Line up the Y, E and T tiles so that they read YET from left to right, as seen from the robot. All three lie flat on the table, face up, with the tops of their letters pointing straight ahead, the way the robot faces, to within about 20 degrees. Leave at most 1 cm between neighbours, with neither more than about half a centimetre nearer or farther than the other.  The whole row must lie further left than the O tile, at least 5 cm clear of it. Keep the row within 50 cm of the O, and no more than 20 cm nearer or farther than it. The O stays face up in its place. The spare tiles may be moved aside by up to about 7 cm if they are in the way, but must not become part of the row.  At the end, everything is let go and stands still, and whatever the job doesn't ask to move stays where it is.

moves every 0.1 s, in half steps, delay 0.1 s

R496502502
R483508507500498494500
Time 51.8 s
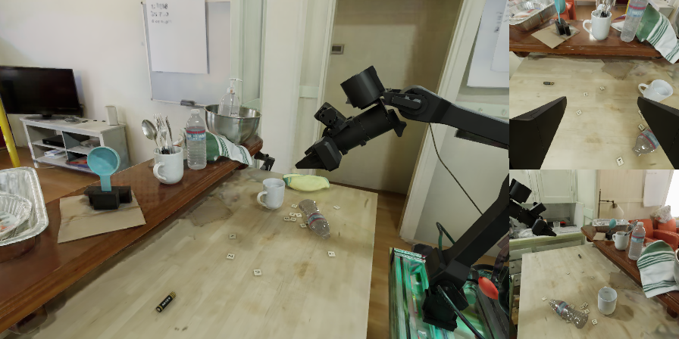C522 R527555405427560531538499592086

R467516517499496489500
R452526525500492484500
R440540533501488480500
R430554538498486477500
R425566541498486475500
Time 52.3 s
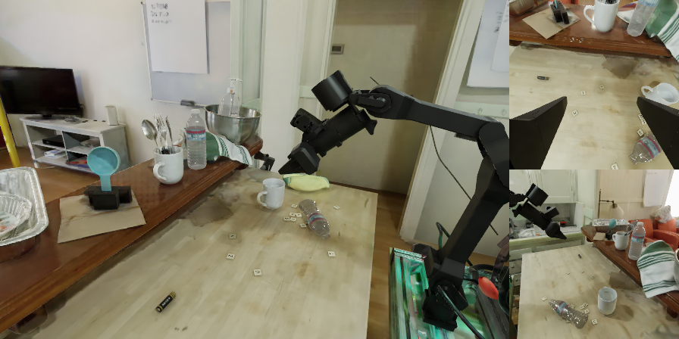C522 R514563412434571526531494595086

R421580545498484475500
R421592548497482473500
R426606549494482474500
R432614547493482475500
R442620542493482478500
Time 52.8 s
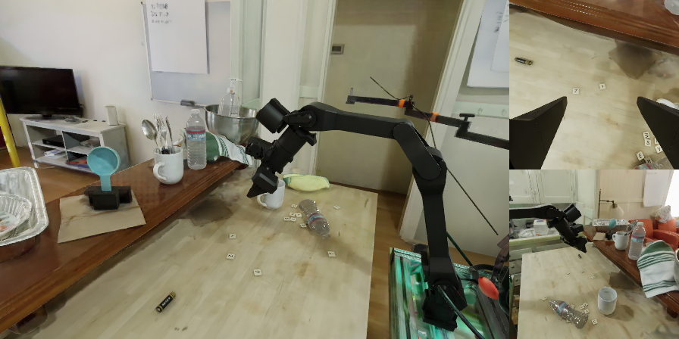C522 R496588424450585514515493599086

R453620539493484481500
R463614534492486482500
R472606526493486483500
R482588521493488486500
R488566516495492490500
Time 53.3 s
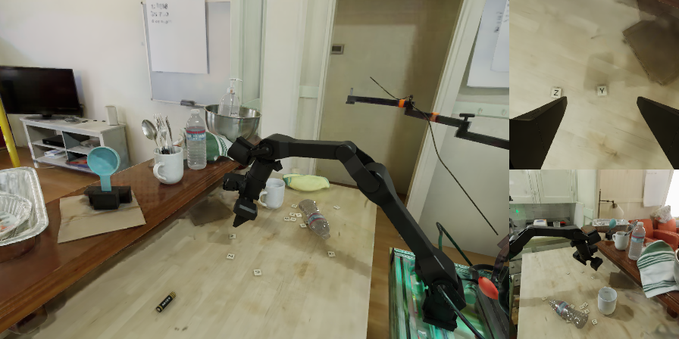C522 R487616431463593503501498600086

R492538509497496495500
R497512503
hold
hold
hold
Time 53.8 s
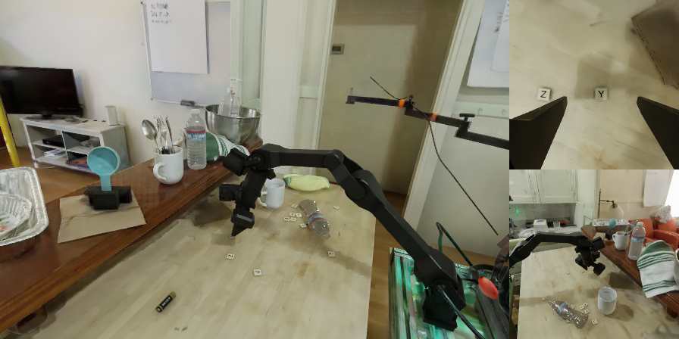C522 R487621432465594500500499600086

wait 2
R497506500499500502460
R496512502500498500460
R497516500500498500460
R496514502500498500481
R496514502
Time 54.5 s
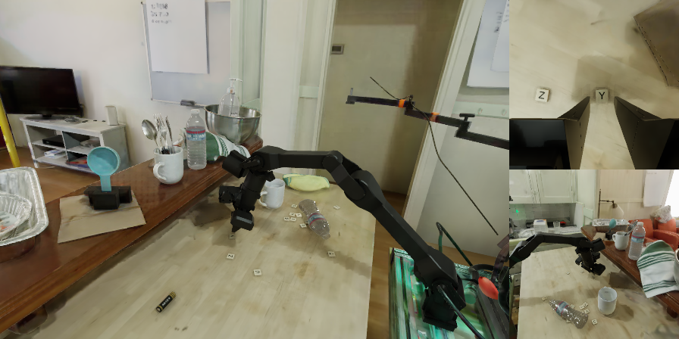C522 R486624432465594500499500600032

R496512502
R497516500
R497518500
R497518500
R499518502
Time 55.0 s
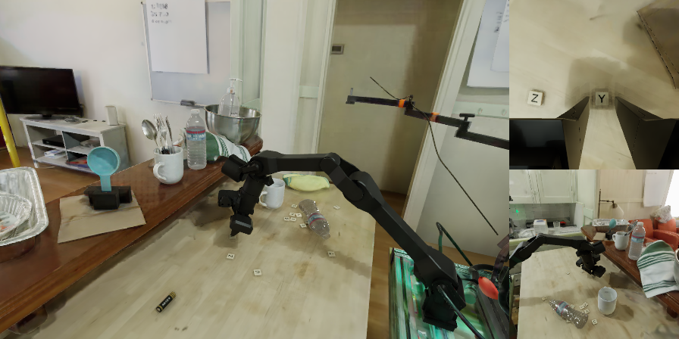C522 R485627432465594500498500600030

R500516500
R502512501
R502508501
R499504502
R500504500500498500482
